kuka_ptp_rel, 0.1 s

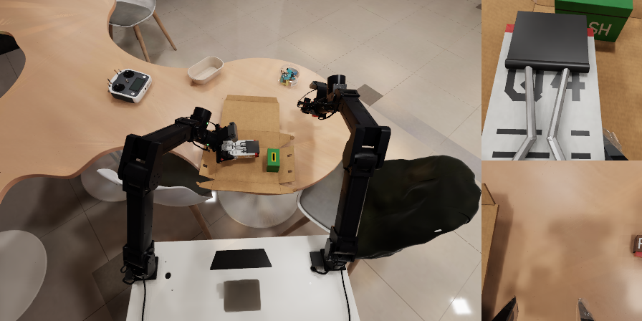R joints -6 128 110 -37 -21 6, 570 -300 93, 52 31 -79, 1 -93 -36, 39. L joints -24 122 88 -29 41 57, 413 12 57, 4 -73 -68, -100 -3 -2, 70. Camera -145 12 875, 53 -3 -85, -5 -100 1

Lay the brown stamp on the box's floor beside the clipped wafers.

R: PTP_REL {A1 -0.01, A2 1.09, A3 1.18, A4 0.22, A5 2.07, A6 -0.43}
R: GRIP(38.9)
L: PTP_REL {A1 0.08, A2 1.76, A3 2.07, A4 -2.27, A5 0.49, A6 2.28}
L: GRIP(58.9)
